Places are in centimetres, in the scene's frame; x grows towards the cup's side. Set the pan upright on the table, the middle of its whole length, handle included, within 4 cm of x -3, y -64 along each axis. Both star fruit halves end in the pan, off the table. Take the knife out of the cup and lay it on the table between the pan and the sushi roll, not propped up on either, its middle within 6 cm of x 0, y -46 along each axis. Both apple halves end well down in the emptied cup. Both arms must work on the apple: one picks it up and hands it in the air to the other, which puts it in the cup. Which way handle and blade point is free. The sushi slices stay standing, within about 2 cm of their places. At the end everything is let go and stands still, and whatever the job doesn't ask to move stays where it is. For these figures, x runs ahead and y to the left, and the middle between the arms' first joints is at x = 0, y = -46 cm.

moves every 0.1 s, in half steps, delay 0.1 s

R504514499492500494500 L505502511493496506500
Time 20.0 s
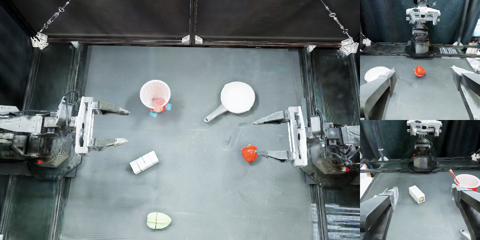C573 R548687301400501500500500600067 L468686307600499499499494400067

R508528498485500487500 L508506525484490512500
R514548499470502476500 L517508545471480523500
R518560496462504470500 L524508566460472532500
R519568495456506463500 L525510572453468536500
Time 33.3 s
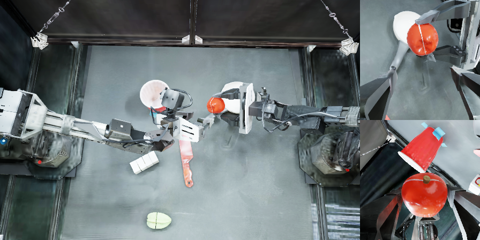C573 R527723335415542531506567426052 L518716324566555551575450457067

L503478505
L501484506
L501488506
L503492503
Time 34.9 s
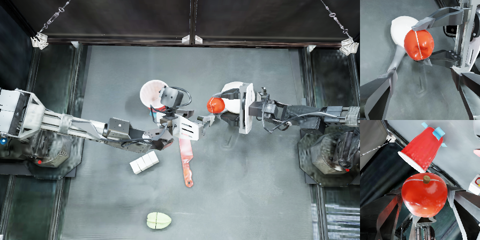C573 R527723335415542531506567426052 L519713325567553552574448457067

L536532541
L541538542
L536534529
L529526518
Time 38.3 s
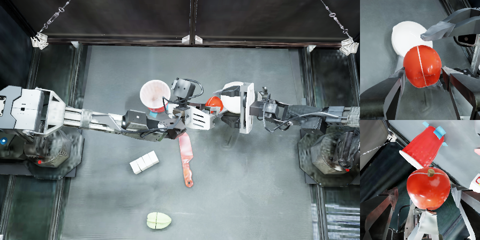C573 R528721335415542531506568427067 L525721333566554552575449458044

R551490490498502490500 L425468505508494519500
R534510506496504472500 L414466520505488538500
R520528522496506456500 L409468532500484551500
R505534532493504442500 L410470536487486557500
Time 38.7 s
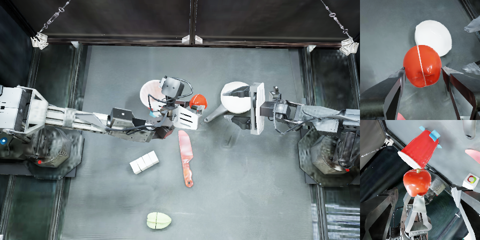C573 R535720333419550531513566426067 L511718335554562557584466458044

R500538533491502436500 L413468541476486557500
R500544527482500432500 L417474542465492553500
R501548520478498433500 L422478537456498549500
R501550514472494435500 L430482533448504541500
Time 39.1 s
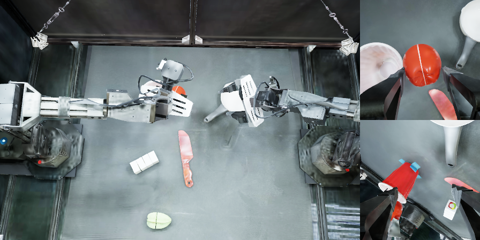C573 R535727338449582525539548422067 L494715342520587546592498462044

R500550510469492437500 L433486530445508536500
R501546506466490442500 L442492526443512528500
R502544501463488447500 L450496522443512520500
R502532501470492462500 L463496519455510511500
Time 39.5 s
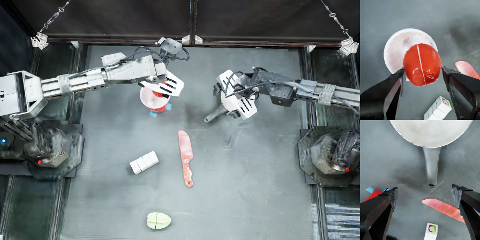C573 R535734339477597507556519419067 L484714346504598518589505454044

R502524501477494473500 L475494514466506506500
R500510500487498487500 L491494506482504500500
R502502501494500493500 L501492504493500497500
L505492503
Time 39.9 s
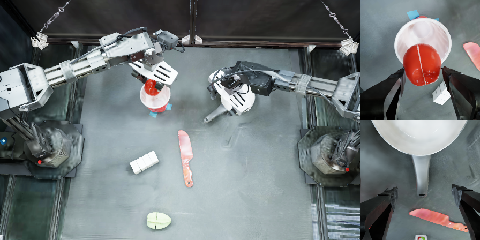C573 R535739339492600494561500421067 L479715348499600499586500450044

R501498504 L505494505
L505492505
R500496502 L505492505
R502498501 L503496503
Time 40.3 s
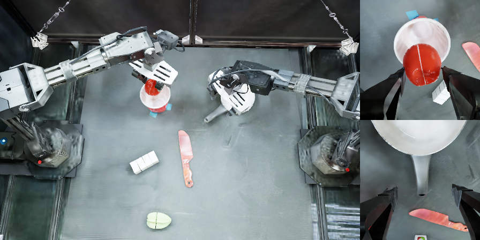C573 R535739339493600493561499421067 L479714348500600499586500450044

L503498503
hold
hold
hold
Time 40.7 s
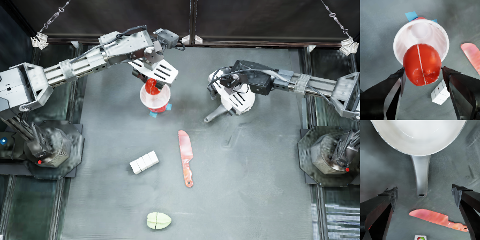C573 R535738339493600493561499421067 L480714348501600499587499450044

hold
R500524502500500500494 L500522500
R501552504500498500494 L500542500
R502574501500498498488 L498574499
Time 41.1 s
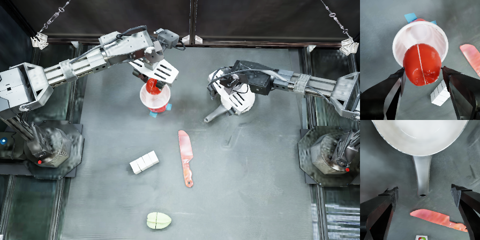C573 R535740340493600494561500420063 L480715348502600500587498450044

R504582499500496498489 L495594497
R505570495500496498493 L495598497
R504556493 L493592497
R504534491 L493574497
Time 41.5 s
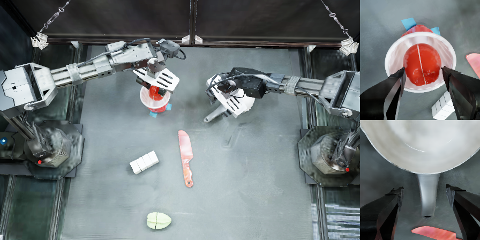C573 R535751341492600495561500421052 L481729348502600500587498450044

R505520488 L491558498
R506512490498498499494 L491546496
R506510490498498499494 L491540496
R506510490498498499488 L491528498
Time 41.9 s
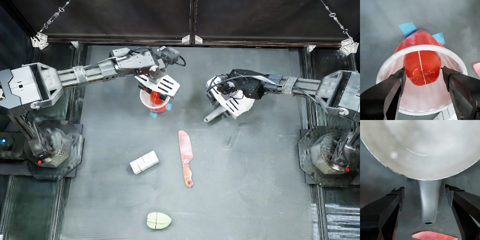C573 R534753341492600495561501420048 L481738348502600500587498450044

R506510490497498497488 L491518496
R504508493500498498488 L495510495499500502514
R503504495500498498488 L495510495499502502505
R501502496500498498488 L495510495
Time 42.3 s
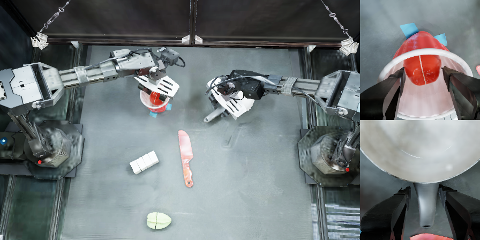C573 R535754340493600494561499421031 L480739349501600499587498450046

R500500498500498500488 L495510497
R498500499500500500488 L495510497
R500500498500500500494 L495510497
R500500498500500500494 L495510497
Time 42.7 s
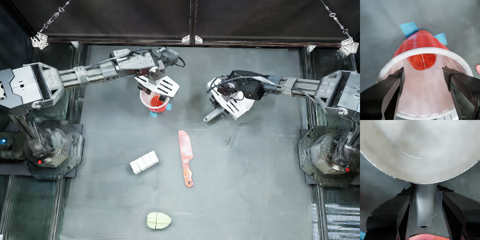C573 R535754340493600494561499421026 L480739348501600499587498450047

R500500498500500500494 L495506497
R500500500500500500504 L495502497
L495498497
L495492497
L496494499
L496494499
L498494499
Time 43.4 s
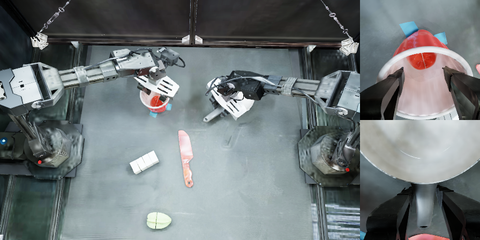C573 R535754340493600494562499421026 L480739348501600499587498450047

L496496501
L498496499
L498496499
L498496499
L498496500
L500496500
hold
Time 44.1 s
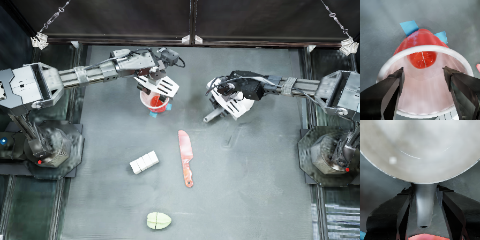C573 R535754340493600494562499421026 L480739348501600499587499450048

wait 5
R500478500 L500476500
R500458500 L500454500
R502434483500496502500 L501414496
R501418469501494506500 L502388491501502498500
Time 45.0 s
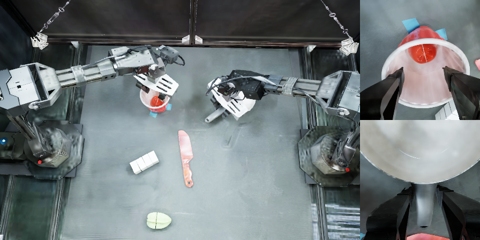C573 R537752339496600492562497422026 L479734348500600499586500450048

R508438428501486506500 L503402452502514491505
R520466395501480504500 L502432413505524488505
R530486374500476502500 L503468374507536484508
R531490369500476502500 L500494352507544484506
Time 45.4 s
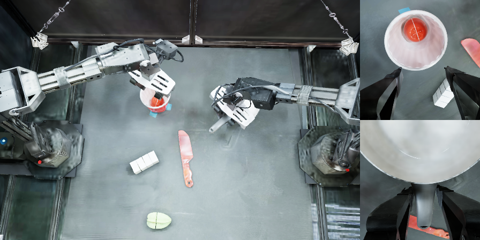C573 R539744325495600492569498428026 L479718340505600502582497443054

R533492371500476502500 L497510349507544484508
R532494373500476502500 L495516349508544484505
R532496375502476501500 L494526351508546484506
R531498378500476502500 L492532354508546482500
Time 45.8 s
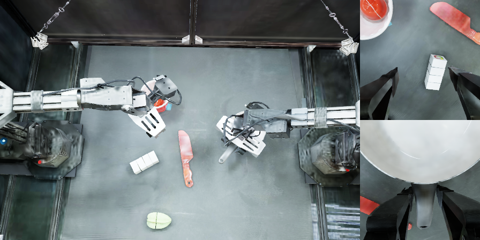C573 R544743302496600492580498439026 L478717315517598504562492422063

R527518405500482502500 L493540356508548482500
R519534434500488502500 L493548356508548484500
R509542469 L493556358510548483500
R504546489 L491560358510550483500
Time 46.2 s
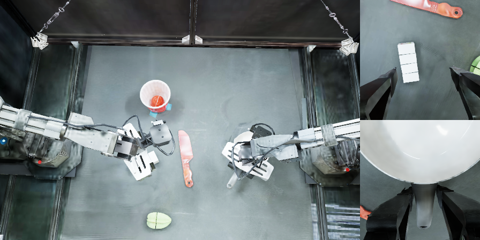C573 R549746286496600492586499449026 L477722290531595503536491407066

R500542500 L492564360510550481500
R502538501 L490570361510550483500
R502524501 L489568367510548483500
R502512501 L489566373513548485500
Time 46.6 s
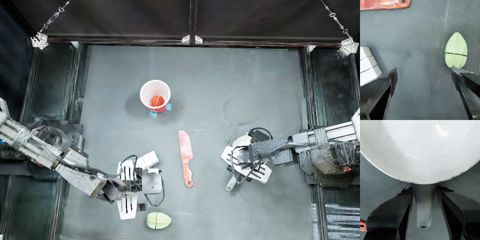C573 R549753285496600492586500449027 L476731263545589496503494400066

R502504501 L489556402510538489500
R502504501 L489546427509528494500
L491534463506514499500
L494524483502506501500
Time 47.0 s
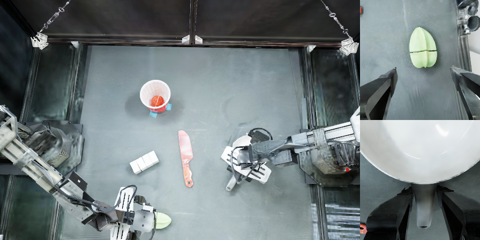C573 R549754285496600492586500449026 L475736250549587492485499401066

L496516493
L495516495
L495516495
L495516495
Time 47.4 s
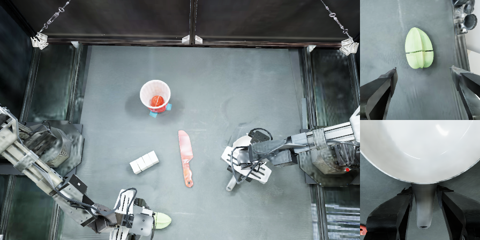C573 R549754285496600492586499449027 L475737249549587491484500401066

L495512497
L496508499
L498504499
L498504500
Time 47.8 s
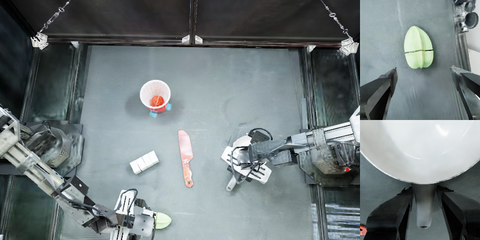C573 R549754285496600492586499449027 L475738249549587492484500401066

hold
hold
hold
R500500500500500500525 L508516500500496500500
R500500500500500500525 L517532502500494500500
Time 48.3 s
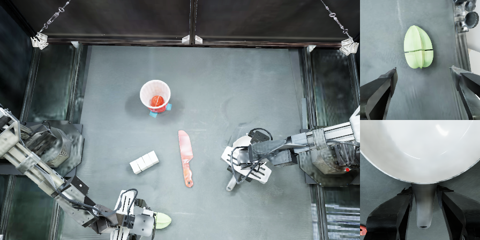C573 R549754285496600492586499449034 L475739249548587492485499401066

R500500500500500500516 L531552503502492500500
L540564505501490498500
R500476500 L545556506500490498500
R500452500 L544540504499496496500
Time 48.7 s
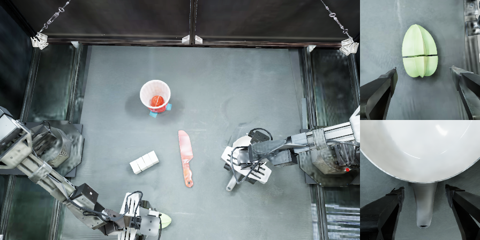C573 R549754285497600492586499449050 L478749248548588495489500401066

R507418486500494502500 L535526502
R512394473499488504500 L531518501
R541412437499470504505 L523506501
R567438408500456502505 L517498504
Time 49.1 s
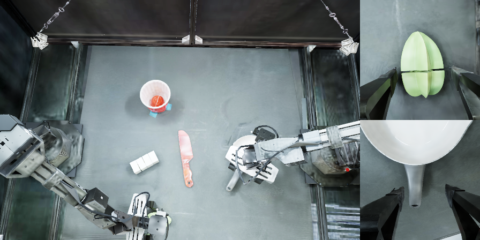C573 R552742283498600492588498453051 L482756248548588496489501401066

R582458388500446502507 L515490501497498497494
R591468388500444500505 L513492503498496499494
R593472390500444500507 L513490503498496499488
R594474392500444500505 L512492505500496498488
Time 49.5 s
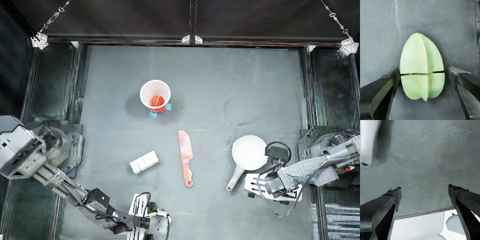C573 R566734264500600491599499483059 L482756248548588495489500401059

R592474394500448500506 L511492504500498498488
R585472398499450502500 L506494501500500498488
R563474417499462502500 L504496501500500498488
R543478437499472502500 L502496500500500500488
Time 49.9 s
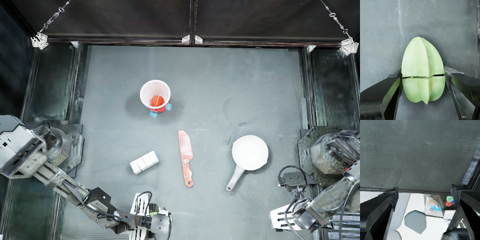C573 R582731247503600492599498516065 L484756249549587495491500400047

R520486464499486502500 L502496500500500500494
R504490483 L500498500500500500494
R498492490 L500498500500500500494
R496492491 L500500500500500500504
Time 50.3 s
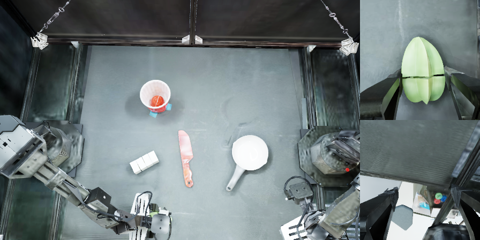C573 R586730242504600492597499524065 L484755249549587496491500400047

R496492491
R496492493
R497494495
R499496496
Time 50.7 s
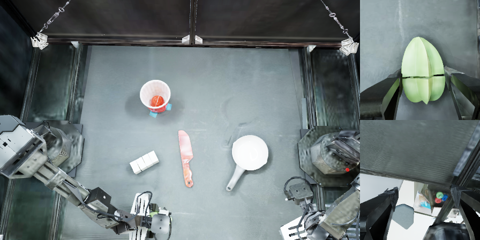C573 R586729242503600491597499524065 L484755249549587496491500400047

hold
hold
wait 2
L500478500
L500454498
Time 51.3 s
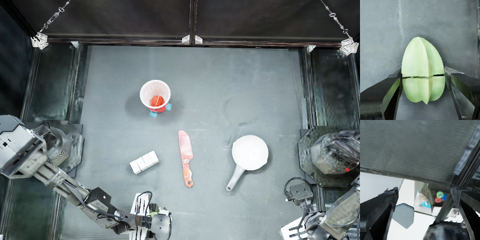C573 R585729241503600491597500524065 L484755249549587496491500400047

L509418504
L516396508
L549418534
L581450557
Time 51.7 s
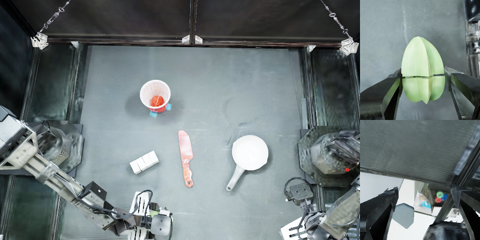C573 R585729241503600491597500524065 L486742250549587496489501401047

L604480576
L614496582
L615504580
L617504577
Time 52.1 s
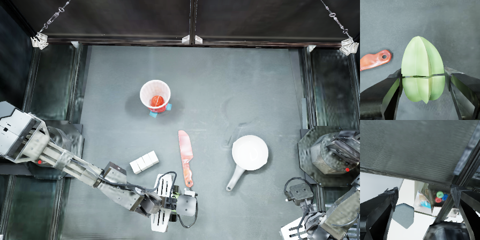C573 R585729241503600491597500524065 L503738263549587496490501401047

L617506577
L617504577
L615502578
L615502580
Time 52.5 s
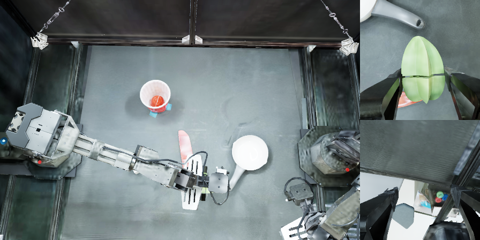C573 R585729241503600491597500524065 L524739277549587496490501401047

L615502580
L617500579
L612498574
L605496572
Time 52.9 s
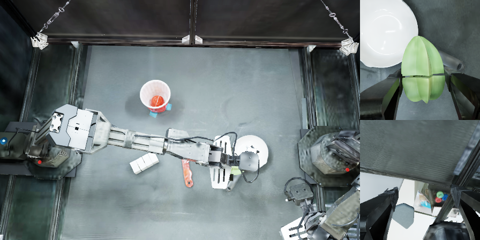C573 R585729241503600491597500524065 L547740292548587496490501400047

L583496554
L561492539
L535490518
L517488502
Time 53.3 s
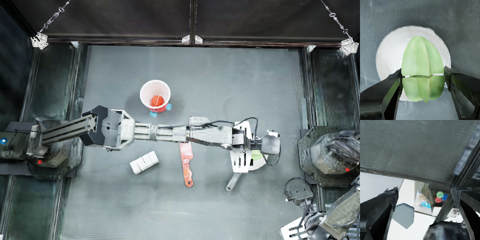C573 R585729241503600491597500524065 L558741301548588496491500400047

L507486494
L505488495
L505488495
L505488495
L503488497
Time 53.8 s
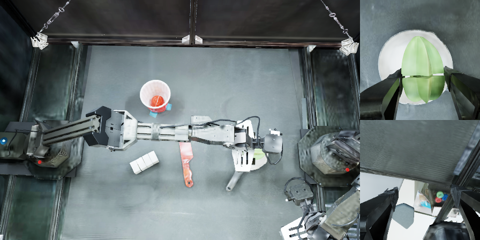C573 R585729241503600491597500524065 L559741301548588496491500400047

L503492497
L503494497
L501494498
L501496498
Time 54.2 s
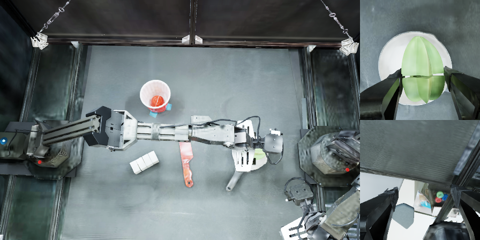C573 R585729241503600491597500524065 L559740301549587495491500400047

hold
L500496498
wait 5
L502522510
L507544521
L507570521
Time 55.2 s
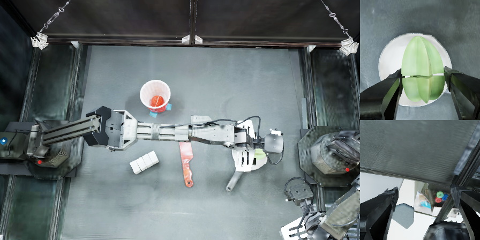C573 R585729241503600491597500524065 L560740301550586495490500401047

L501590522
L496586519
L495572514
L495550512
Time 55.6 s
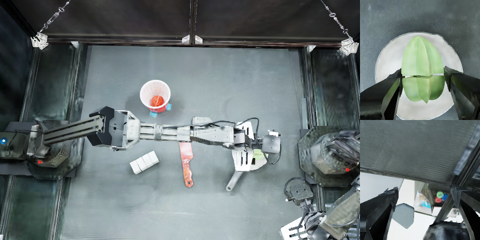C573 R585729241503600491597500524065 L561750302551586495490500401047

L493540512
L493532512499498504514
L493530512499498504513
L493526514499498504509
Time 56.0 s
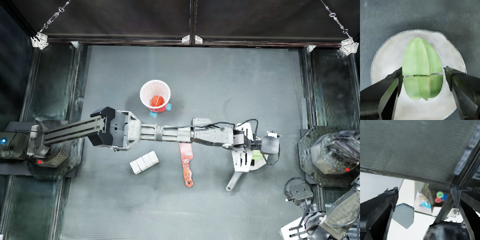C573 R585729241503600491597500524065 L561751302551586495490500401054

L493526514
L495522512
L496516507
L498508500
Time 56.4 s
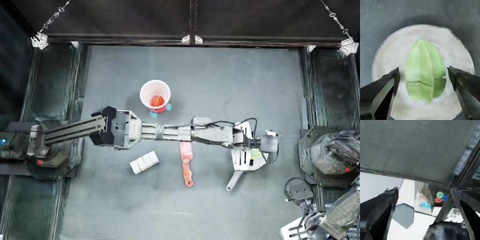C573 R585729241503600491597500524065 L560754303550587495491499400059

hold
hold
hold
hold
